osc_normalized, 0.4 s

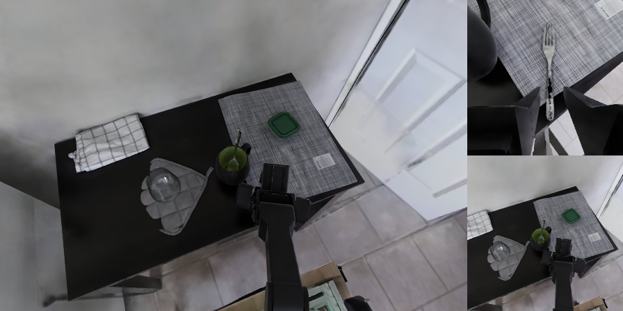R 335 -180 56, 38 -29 -88, -57 -82 3, 30. Camera 150 0 768, 44 -15 -89, -33 -94 0

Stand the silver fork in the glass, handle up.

[0.020, -0.019, -0.123, 0.000, 0.000, 0.000, 0.42]
